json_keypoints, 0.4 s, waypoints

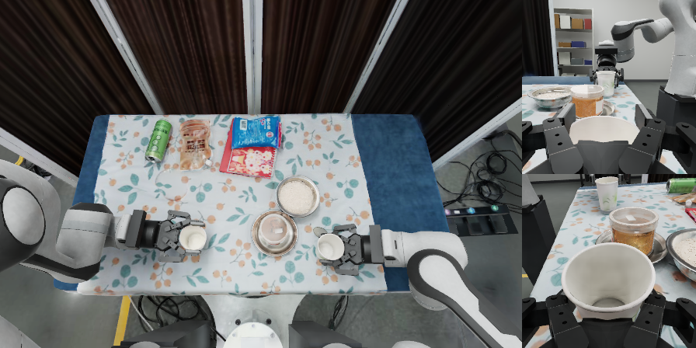R 307 -226 44, 5 91 -42, 100 -7 -3, 59. L 325 122 95, -6 -100 -1, -100 6 1, 64. Camera 185 -35 882, 39 -1 -92, 1 -100 2
{"right": {"points": [301.0, -335.0, 94.6, 267.6, -223.5, 45.4, 346.6, -229.0, 43.0]}, "left": {"points": [332.7, 242.2, 96.1, 283.5, 125.0, 94.9, 367.0, 119.8, 94.4]}}

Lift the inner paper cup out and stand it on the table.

{"right": {"points": [299.9, -333.0, 95.1, 266.7, -221.3, 46.3, 345.4, -226.8, 44.0]}, "left": {"points": [332.6, 241.6, 96.6, 283.2, 124.5, 95.8, 366.7, 119.2, 95.2]}}
